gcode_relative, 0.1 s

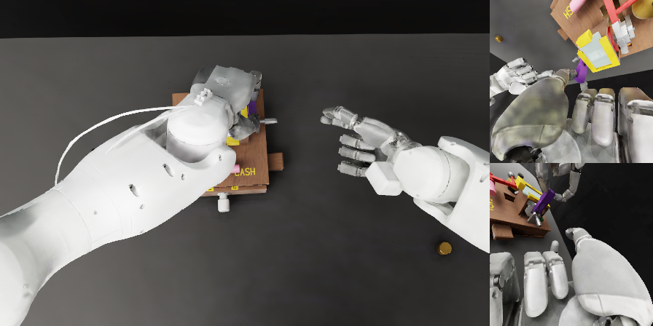R 531 -174 140, 49 87 -3, -1 4 100, 27, tips -49 -74 195, -45 -108 194, -23 -75 100, -5 -78 94, 15 -85 83. L 552 -53 158, 2 -24 -97, 100 -2 2, 17, tips -39 84 193, -39 110 193, -17 77 102, 2 78 96, 21 80 84. Camera 260 -6 1026, 23 -3 -97, -11 -99 0

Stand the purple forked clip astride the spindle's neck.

T1 G91 G1 X0.0 Y0.0 Z0.0 A0.0 B0.0 C0.0 S29.9
T2 G91 G1 X-0.1 Y-0.2 Z-1.4 A0.0 B0.0 C0.0 S0.0
